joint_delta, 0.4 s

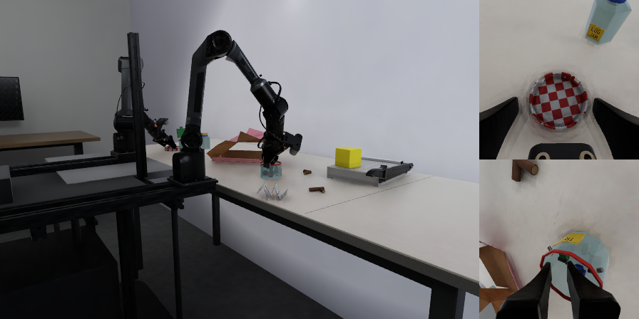R joints -27 101 -42 52 43 -18, 288 -330 46, 34 43 -83, -70 -48 -53, 20. L joints 55 104 -22 62 -37 -17, 268 460 30, 70 6 -72, 8 -100 0, 98. Camera -471 -1174 271, 58 79 -18, 80 -60 -1

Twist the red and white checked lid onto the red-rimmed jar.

L473533486450485535501
